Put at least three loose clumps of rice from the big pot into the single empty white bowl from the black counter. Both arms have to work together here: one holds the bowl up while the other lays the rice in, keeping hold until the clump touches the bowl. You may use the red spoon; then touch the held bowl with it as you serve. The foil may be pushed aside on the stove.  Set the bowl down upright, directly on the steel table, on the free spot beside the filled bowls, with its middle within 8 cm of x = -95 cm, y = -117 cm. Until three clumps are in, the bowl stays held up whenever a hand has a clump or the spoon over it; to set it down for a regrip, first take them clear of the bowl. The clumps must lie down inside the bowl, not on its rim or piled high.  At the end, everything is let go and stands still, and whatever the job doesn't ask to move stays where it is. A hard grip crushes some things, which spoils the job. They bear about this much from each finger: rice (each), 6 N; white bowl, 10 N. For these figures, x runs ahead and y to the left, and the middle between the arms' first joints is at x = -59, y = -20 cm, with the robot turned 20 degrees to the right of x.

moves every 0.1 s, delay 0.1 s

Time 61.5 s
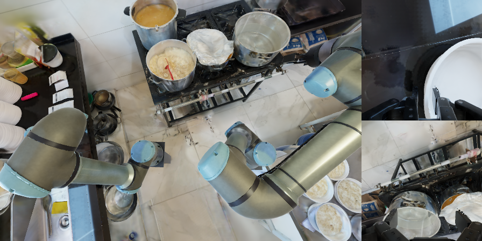C573 R618639358503587548400500506088 L304739284471596498405471494024

L497506500
L497504500500500500485
L498502500500500500485
L499499500500500500486
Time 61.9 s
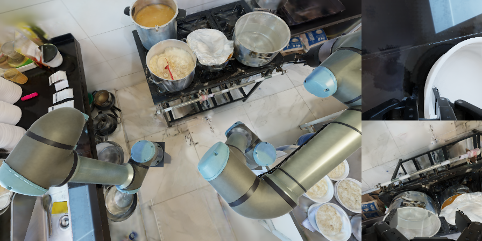C573 R618639358503587548400500506088 L303741284471596498405471494016

hold
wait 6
L499500500500500505500
L499500500500500509500
L499500500500500511500
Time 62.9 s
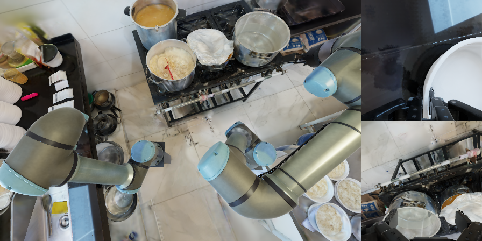C573 R618639358503587548400500506088 L303741284468595498405468494009

L500500500499500509500
L500501500499500508500
L500501500499500507500
L500496500500500504500
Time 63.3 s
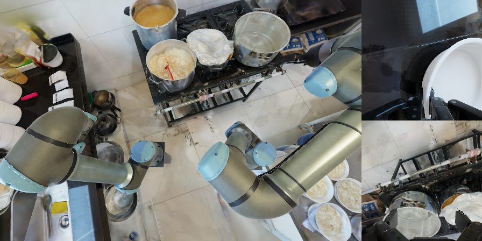C573 R618639358503587548400500506088 L303741284457590497410457494009

L500490501
L500484501
L499482501
L500482501
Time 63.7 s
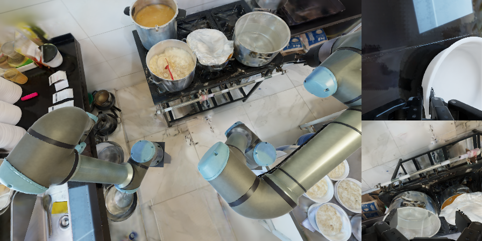C573 R618639358503587548400500506088 L303737283455589497411455494009

L500483501
L500483501
L499486501
L499491501
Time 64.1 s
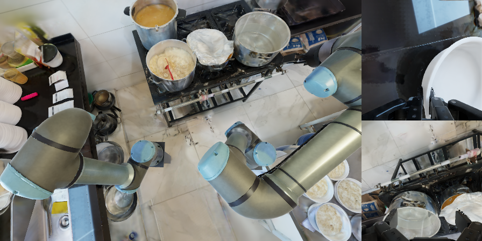C573 R618639358503587548400500506088 L303731283455589497411455494009

L499497501
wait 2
L500499504
L503497513500502500500
L507494527500505500500
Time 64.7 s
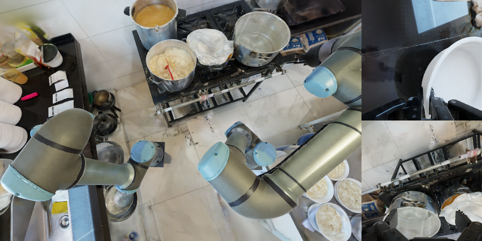C573 R618639358503587548400500506088 L303730284455589497411455494009

L512490541500509500500
L519487554500512500500
L526484566500515500500
L535482576500517500500
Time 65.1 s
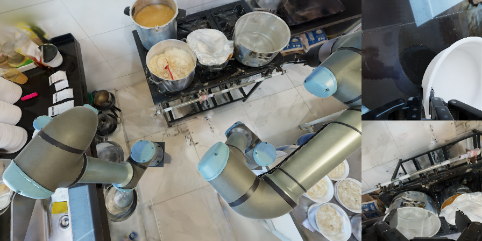C573 R618639358503587548400500506088 L307726300455589502411455504009

L544480583500519500500
L555478586500521499500
L565476588500524499500
L576475587500525499500
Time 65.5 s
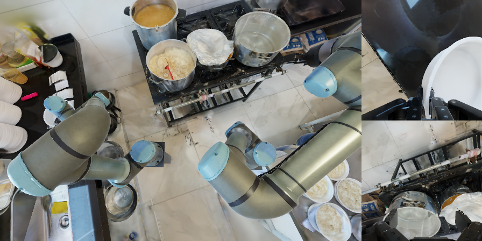C573 R618639358503587548400500506088 L323718330457589513414455526009

L587475584500527500500
L598475578500528500500
L606476569500529500500
L613476559499530499500
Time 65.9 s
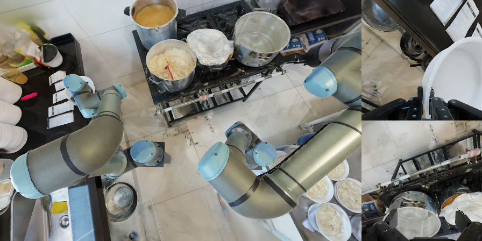C573 R618639358503587548400500506088 L355709360465590527428455553009

L618477548499530499500
L621477535499531499500
L622479522500531499500
L620480509500531500500
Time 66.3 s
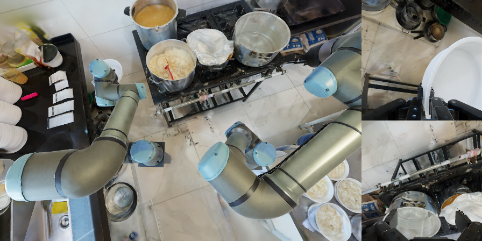C573 R618639358503587548400500506088 L397700377478590537452457576009

L616483498500531500500
L611484487499531500500
L603487477499530500500
L596488469499529500500
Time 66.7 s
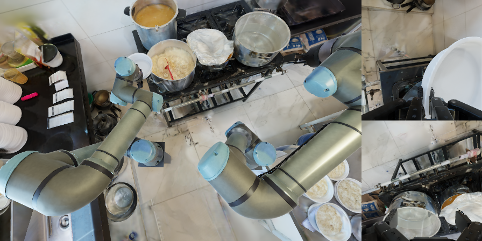C573 R618639358503587548400500506088 L439694377494590543485457589009

L585490464499527500500
L575491460499526500500
L566494458499525500500
L558495457500524500500
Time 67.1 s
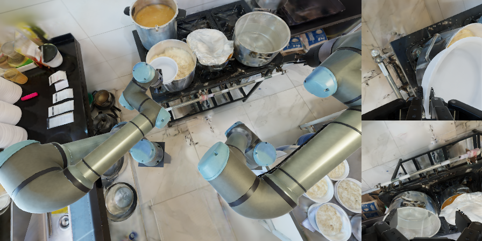C573 R618639358503587548400500506088 L469689364509591541515458589009

L549496459499521500500
L540497461499519500500
L532499465499516500500
L525499470500514500500
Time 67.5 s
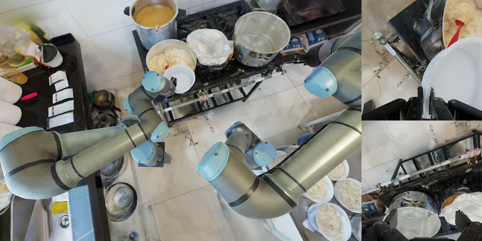C573 R618639358503587548400500506088 L487688350520591537538458583009

L519500476500511500500
L513500483500508500500
L507501489500505500500
L503501495
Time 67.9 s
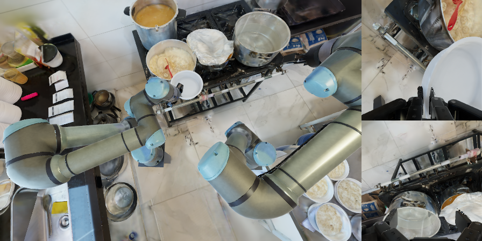C573 R618639358503587548400500506088 L494687342525591534548458577009

L500502498
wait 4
R497501502
R488505506499500503500
R473511513497499507500
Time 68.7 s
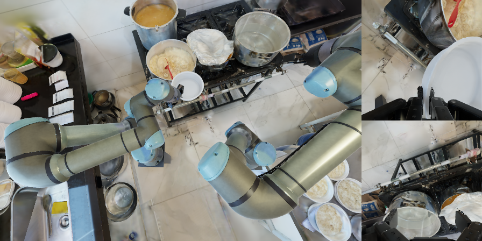C573 R617639359502587548400500506088 L494687341525591534549458576009

R457518519495499511500
R442523522494499513500
R430528521492499514500
R418533517489499514500
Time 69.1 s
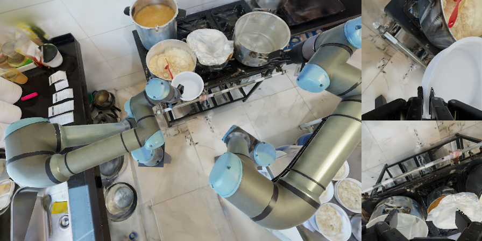C573 R601645365490590543401487505088 L494688341525591534549458576009

R409536511486499513500
R402537502485499511500
R400539492484499509500
R402538483484499506500
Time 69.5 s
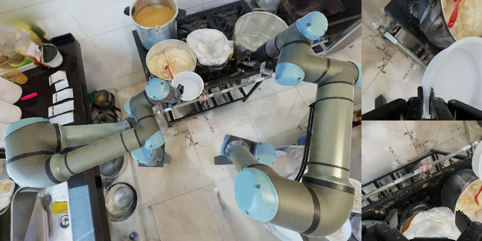C573 R568658368476593527404473508088 L494688341525591534549458576009

R410537476485500504500
R420533472487500502500
R434529471489500501500
R450522475491500500500
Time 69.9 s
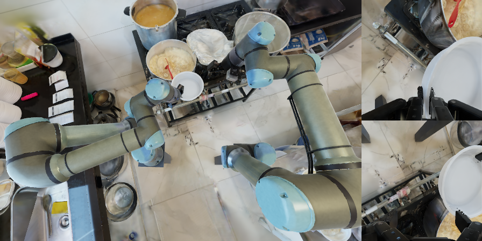C573 R537670359471595510406470512088 L494688341525591534550458576009

R469514483494500499500
R487506493
R497502499
hold
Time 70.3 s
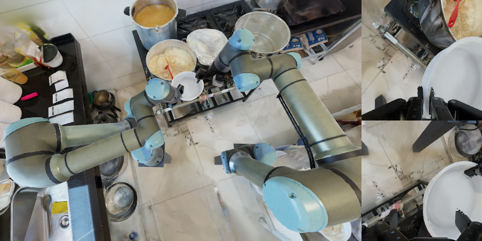C573 R526675353472596504405471514088 L494688341525591534550458576009

hold
hold
R498505500500500500460
R496510499500500500460
R495513498499500500460
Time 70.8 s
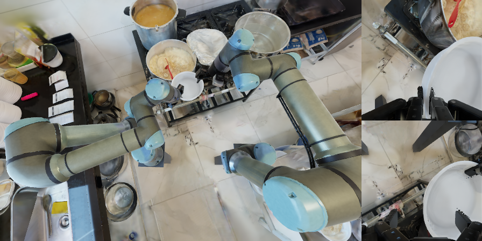C573 R526676354472596504405471514080 L494688341525591534549458576009

R496512498499500500460
R497511499499500500462
R496510500500500500473
R496509500500500500482
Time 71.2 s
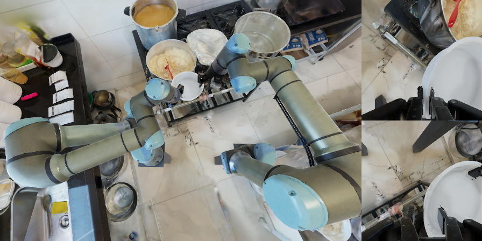C573 R525680353472596503405472515031 L494688341525591534549458576009

R497508500
R498507500
R498507500
R498506500
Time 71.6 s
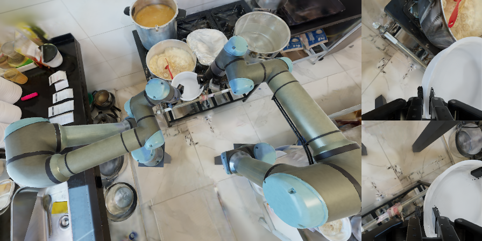C573 R524683353472596503405471515020 L494688341525591534549458576009

R498506499
R498505500
R498505499
R499504500
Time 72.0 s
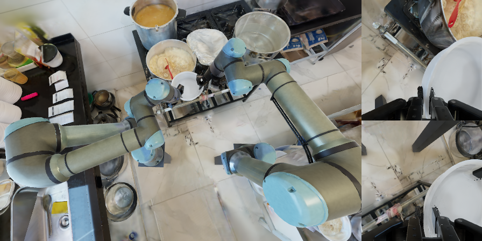C573 R523685353472596503405471515020 L494688341525591534549458576009

R499504499
R499503500
R499503500
R499503500
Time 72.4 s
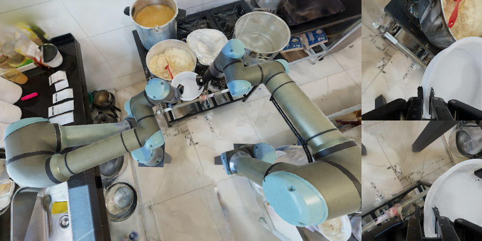C573 R523686353472596503405471515020 L494688341525591534549458576009

R499503499
R499503499
R499502499
R499503500
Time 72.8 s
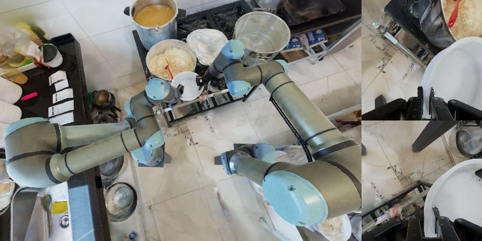C573 R523687353472596503405471515020 L494688341525591534549458576009

R498503500
R498504500
R499503499
R499503499
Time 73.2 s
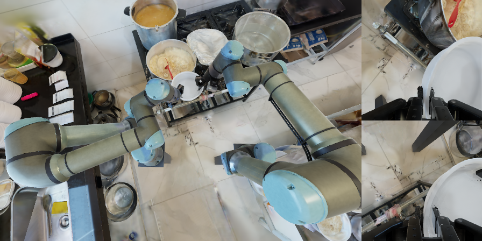C573 R522688354472596503405471515020 L494688341525591534549458576009

hold
R499501500500500500488
R500501500500500500488
R500501500500500500489
